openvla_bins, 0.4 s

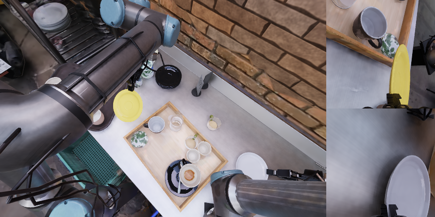R 479 287 677, -71 8 70, -64 -47 -61, 5. L -139 -89 657, -20 86 47, -39 37 -84, 2. Camera 766, 0 -40 -92

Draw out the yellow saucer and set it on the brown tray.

128 128 128 128 128 128 1 56 104 175 113 87 55 0
